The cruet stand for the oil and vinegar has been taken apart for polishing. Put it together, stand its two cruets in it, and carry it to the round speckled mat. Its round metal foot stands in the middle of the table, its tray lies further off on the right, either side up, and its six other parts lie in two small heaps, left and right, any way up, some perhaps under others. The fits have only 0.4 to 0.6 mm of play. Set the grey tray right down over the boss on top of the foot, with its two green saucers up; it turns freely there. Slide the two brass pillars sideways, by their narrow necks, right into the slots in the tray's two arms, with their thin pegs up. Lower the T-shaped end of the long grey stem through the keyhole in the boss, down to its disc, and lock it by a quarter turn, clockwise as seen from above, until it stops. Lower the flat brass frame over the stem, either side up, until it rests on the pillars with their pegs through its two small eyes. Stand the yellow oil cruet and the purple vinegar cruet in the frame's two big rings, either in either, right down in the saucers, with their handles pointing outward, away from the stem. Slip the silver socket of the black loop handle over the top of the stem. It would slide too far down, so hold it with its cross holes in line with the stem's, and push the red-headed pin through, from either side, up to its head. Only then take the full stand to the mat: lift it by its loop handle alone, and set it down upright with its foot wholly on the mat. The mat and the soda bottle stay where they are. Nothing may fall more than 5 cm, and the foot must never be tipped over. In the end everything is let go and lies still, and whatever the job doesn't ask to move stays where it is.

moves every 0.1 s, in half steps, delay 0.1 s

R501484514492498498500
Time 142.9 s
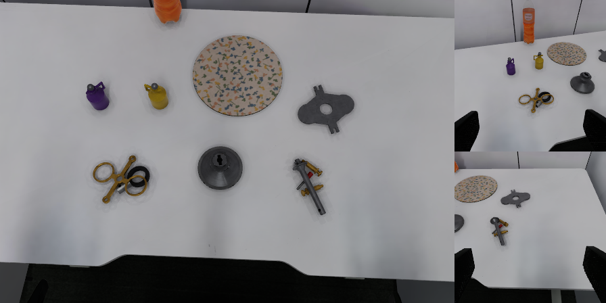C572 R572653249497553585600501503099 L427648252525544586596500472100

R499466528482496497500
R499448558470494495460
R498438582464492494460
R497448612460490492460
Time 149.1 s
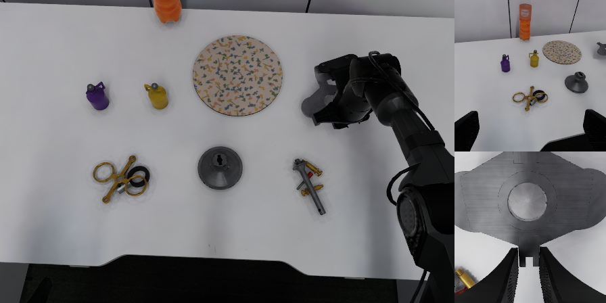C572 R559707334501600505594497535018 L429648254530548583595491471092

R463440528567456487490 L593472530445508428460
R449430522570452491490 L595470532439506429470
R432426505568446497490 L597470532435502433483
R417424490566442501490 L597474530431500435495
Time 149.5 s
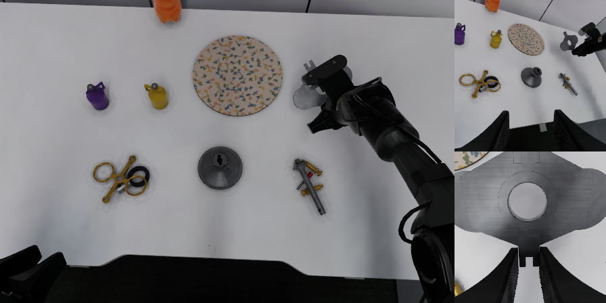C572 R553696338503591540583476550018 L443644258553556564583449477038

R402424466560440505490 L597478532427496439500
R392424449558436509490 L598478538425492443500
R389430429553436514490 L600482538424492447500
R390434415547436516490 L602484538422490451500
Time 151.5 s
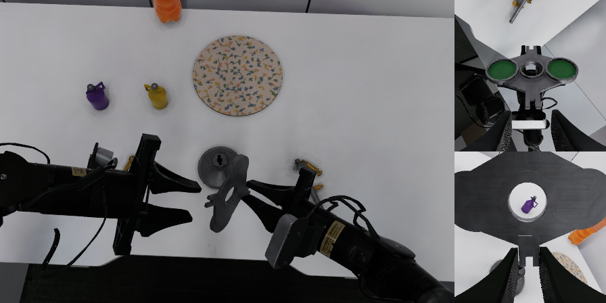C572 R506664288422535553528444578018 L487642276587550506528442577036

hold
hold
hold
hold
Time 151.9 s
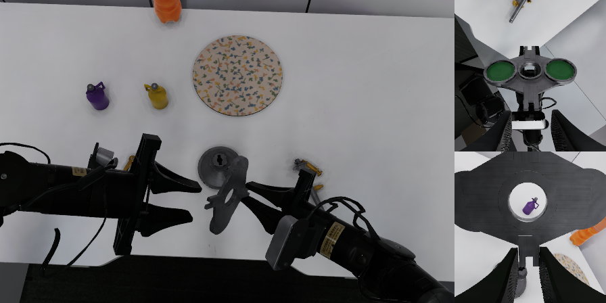C572 R506664288422535552528445579018 L487642276587550506528442577036

hold
L516510501
L532520503498498500500
L536522504
L532522507
L524520505
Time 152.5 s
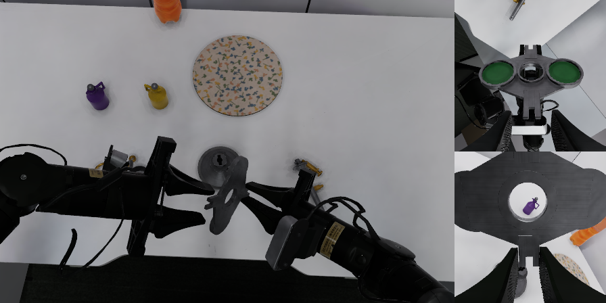C572 R506664288422535552527445579018 L492644276587549505528443578036

L518516503
L510512502
L504508500
L500506500500500500464
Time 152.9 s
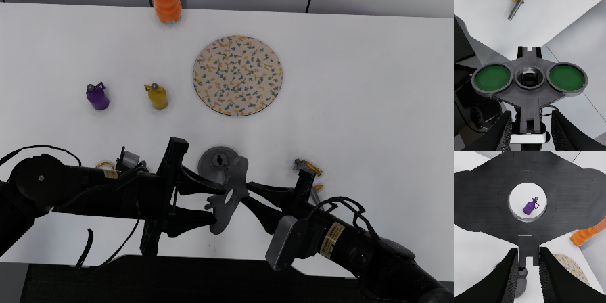C572 R506664288422535552527445579018 L495646276587549506527444578036

L498506500500500500464
L498506500502500500480
L498506500502500500483
L498504502502500500483
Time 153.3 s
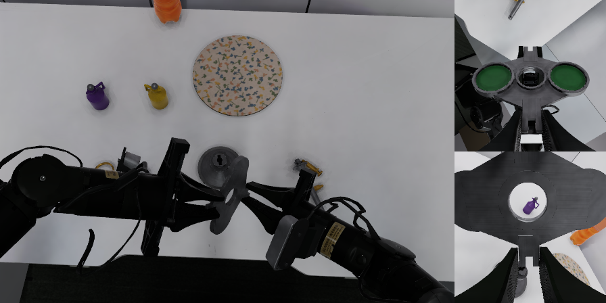C572 R506664288422535552528445579018 L496646276587549505527444578017

L498502502502500502483
hold
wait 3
R500500502502500500518
R500500502502500500518
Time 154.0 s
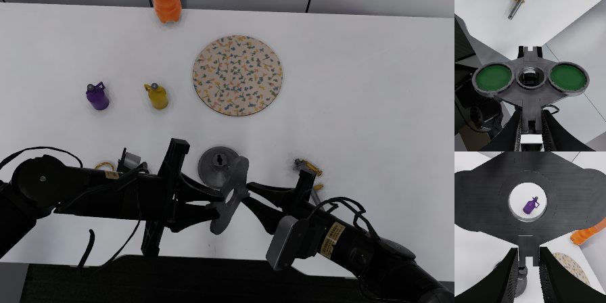C572 R506664288422535552528445579019 L496647276587549505527444578017

R500500502502500500513
hold
R502504502 L502496498
L502496498
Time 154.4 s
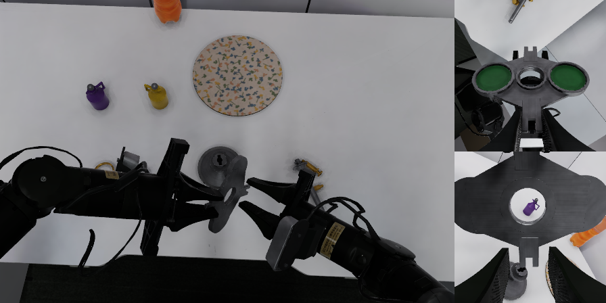C572 R506664288422534552527445579034 L495647277586550506527443578018

R522496489
R541488474
R550484464
R548486458496498498500
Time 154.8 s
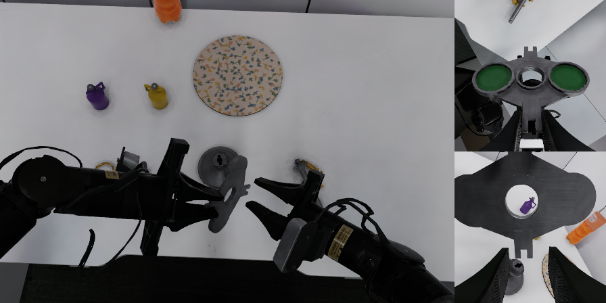C572 R510662286422534553529444578034 L495647277586550506527443578018

R531494469
R513500479
R503502488
R502502492
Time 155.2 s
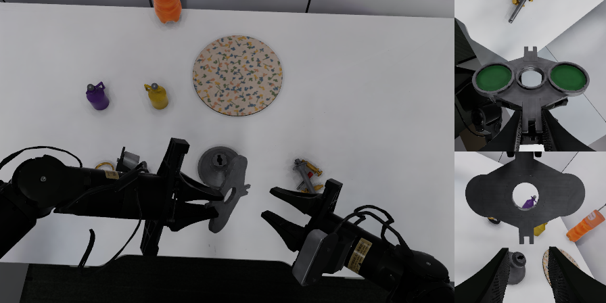C572 R514660283422535552528444578034 L495647277586550506527443578018

R504502492
R504502492
R502502494
R500502496
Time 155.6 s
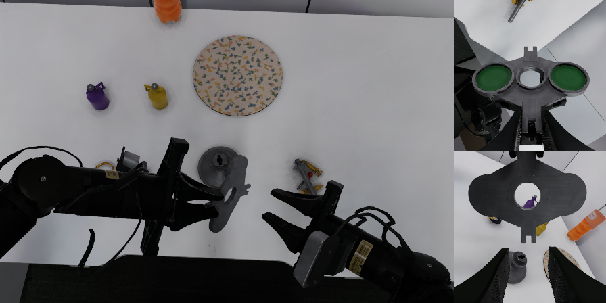C572 R515660282422535552527445579034 L495647277586550506527443578018

hold
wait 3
R497514516500504500500 L497526514506498508490
R493526532500506500500 L493552530515494515490
R494558556500514492526 L484590551527492529490
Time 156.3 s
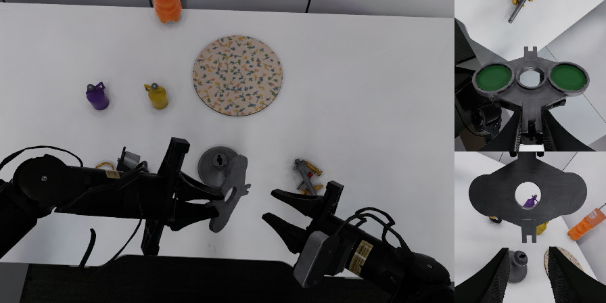C572 R515661283423535552528445579034 L496648278586551507527443578018

R495580572497520488526 L473620563538492540490
R503606574497524478513 L461638570546494550490
R513622573497526470500 L453640572553498556490
R521620559496524464500 L447632570559504559490
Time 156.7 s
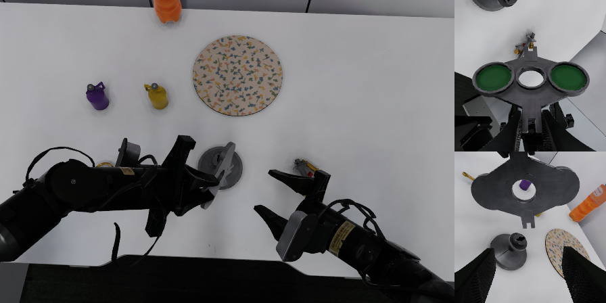C572 R515677292431544558532446578060 L493666287573564522535436568018

R526614547496520462500 L445624570563510561490
R523590533497514468500 L445606565567518561490
R521574523497510472500 L449592560569522561490
R513542513499506482500 L456572552569530557490
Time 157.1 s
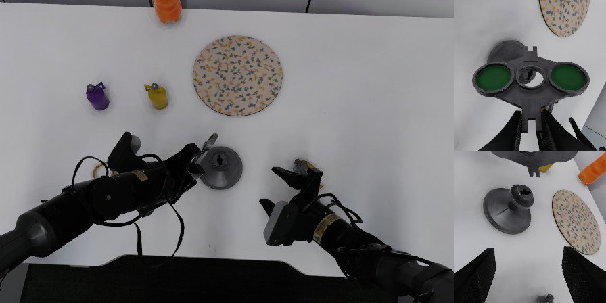C572 R518695298447557562529443577060 L485687298552574542559433545018

R504520510500502490500 L464558548568534555490
R500508508 L478540539568538553490
R498506506 L487530533568542549490
R498506506 L501518520568546547490
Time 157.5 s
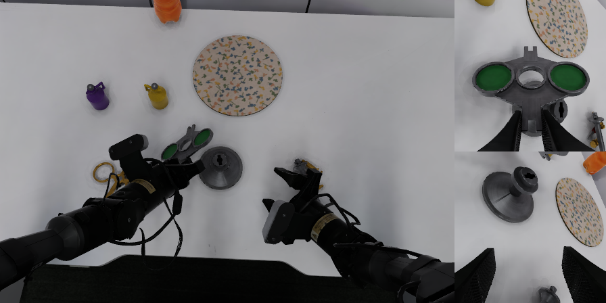C572 R520698299451560563527442577060 L479699304540570560582444511018

R498506506 L511510512568550543490
R498504504 L526500497568554539490
L535494486568556535490
L545488472565556527490
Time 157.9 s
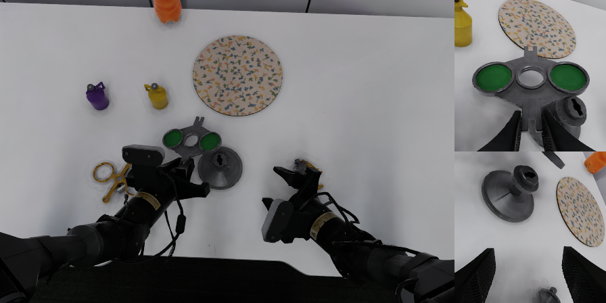C572 R519699300451561563527442577060 L480703306542556571591468472018

L548484464561554523490
L544484462549546514490
L536488462538538510490
L525506473524524505490
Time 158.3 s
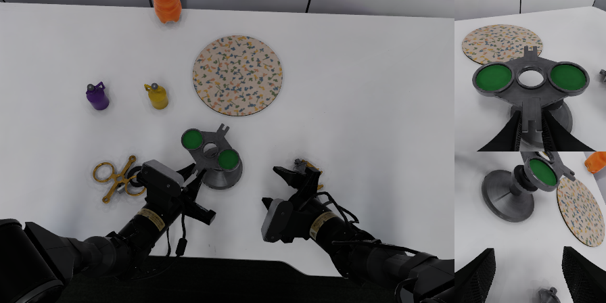C572 R519699300451561563527442577060 L485703302555541573582491443018

L515524483514516501490
L508518490508510500490
L506504492506506498490
L504492496506504498490
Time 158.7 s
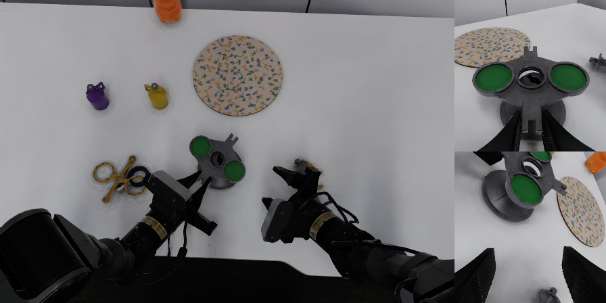C572 R519699300451561563527442577060 L487707300559538571578498437018

L504490496504504498490
L504492496504506498490
L504492496504504498490
L504492496
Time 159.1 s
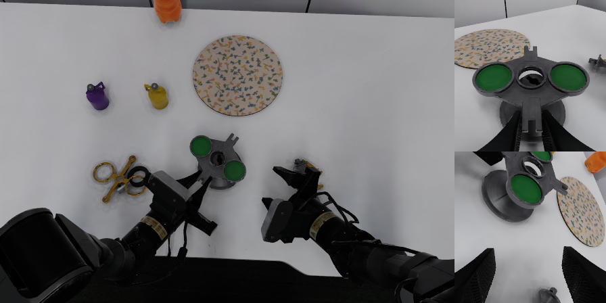C572 R519699300451561563527442577060 L487707300559537571577498437018

L500496496
L500498496
L502496498
L502496500
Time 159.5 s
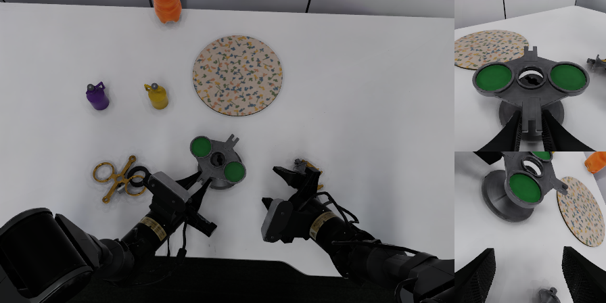C572 R519699300451561563527442577060 L487707300560537571577498436018

L502496500
L502494500
L502494502
L502496502
L502496502
L502494502
L502500502
L502506502
L502506504500500498490
L504502506
L506498508500500500490
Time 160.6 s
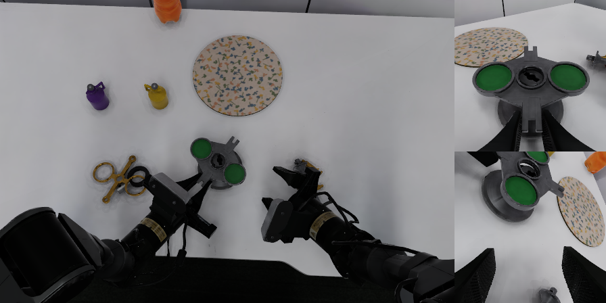C572 R519699300451561563527442577060 L487708299560538571577498436018

L506500510498500500490
L504502508496500502490
L502504506492498504490
L498508504490498506490
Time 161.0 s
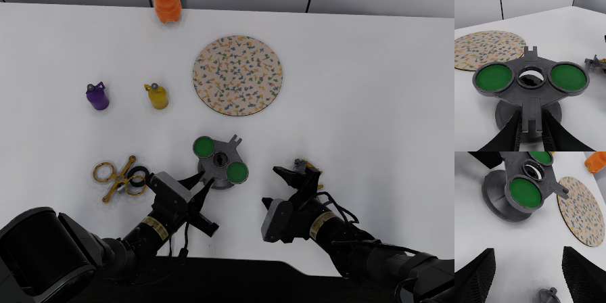C572 R519699300451561563527442577060 L488707300561536571576498435018

L496510504490498508490
L496510502490498508490
L496510502490498510490
L496510502488498509490
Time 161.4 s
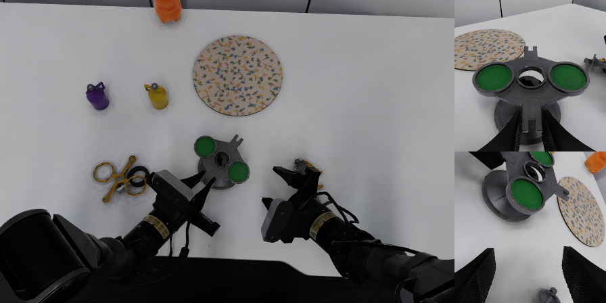C572 R519699300451561563527442577060 L489707300561538570576498435018

L496510502488498509490
L494512502488498509490
L494512502488498511490
L492512502488498511490
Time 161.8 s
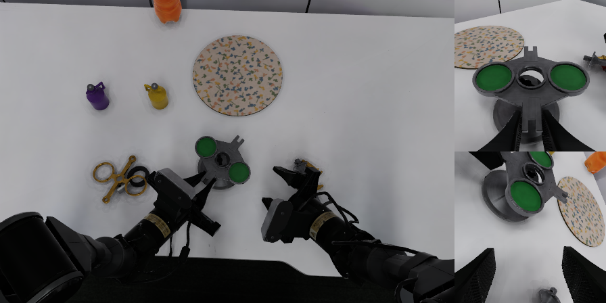C572 R519699300451561563527442577060 L489707300560542568576498435018

L492514502486496511490
L490514504488496511490
L490514502490496508490
L490514502490496506490
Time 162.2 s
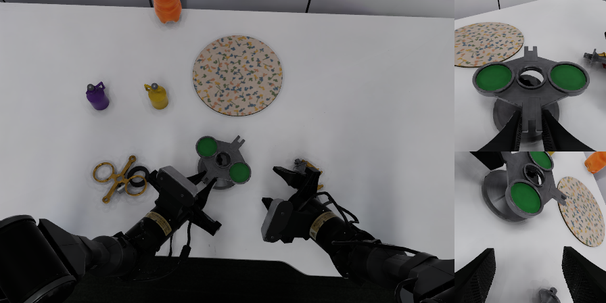C572 R519699300451561563527442577060 L489707300559544567575499434018

L490514502490496506490
L490514502490496506490
L492514500492496504490
L492514498494498504490
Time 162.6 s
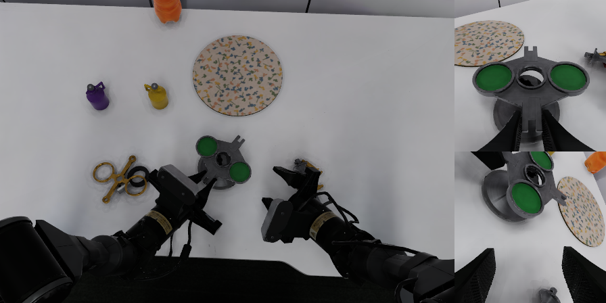C572 R519699300451561563527442577060 L489706300558546567576498435018

L494514498494498504490
L494512496496500504490
L494512496
L494512496
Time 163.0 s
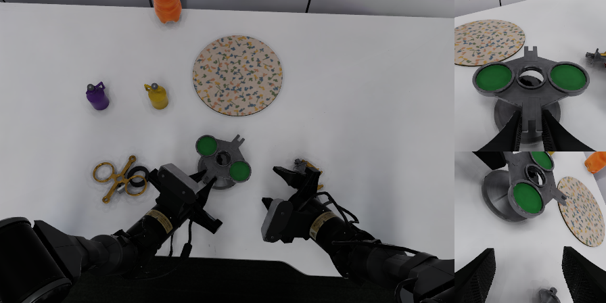C572 R519699300451561563527442577060 L489706300558546567576498435018

L494512496
L494510496
L494510496
L496510496
L496510496
L496508496
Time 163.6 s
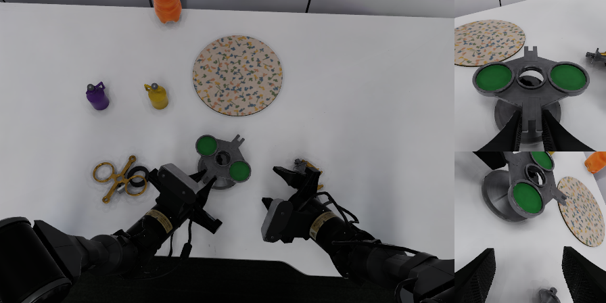C572 R519699300451561563527442577060 L489706301558546567576499435018

L496508496
L496508496
L496508498
L498506498
L498506498
L498504498
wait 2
L500494500
L500486500
L502480500
L502472500
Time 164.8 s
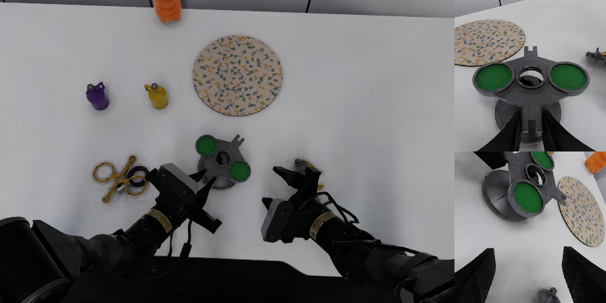C572 R519699300451561563527442577060 L489706301558547567576499435018

L504474500
L504476500
L506480500
L506480500
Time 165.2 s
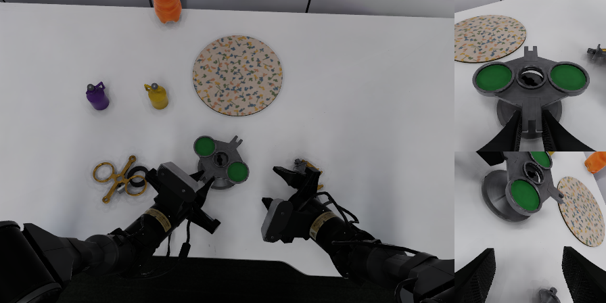C572 R519699300451561563527442577060 L488706300557550566576499435018

L508478500
L506480500
L506480502
L510480504504502496490
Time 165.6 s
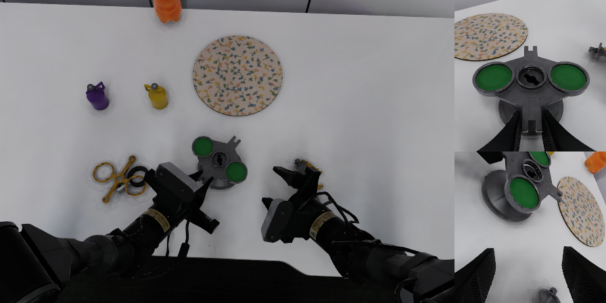C572 R519699300451561563527442577060 L487706300556551566577499436018

L510482504504502496490
L510484504504500496490
L508484504506500496490
L508486504506500496490
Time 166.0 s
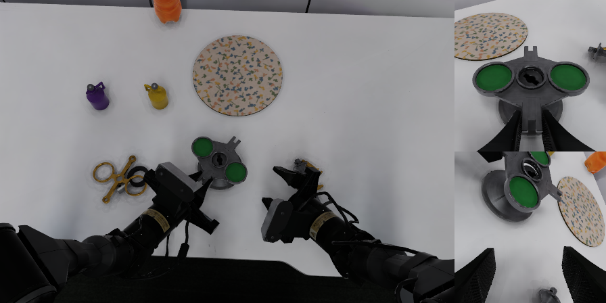C572 R519699300451561563527442577060 L487706300556551565577499436018

L508486506506502496490
L506486506504500496490
L506488506
L504490506
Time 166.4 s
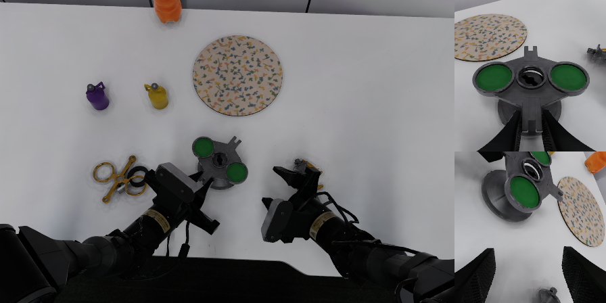C572 R519699300451561563527442577060 L488705299556550566577498436018

L504494504
L504494504
L504496502
L502498502
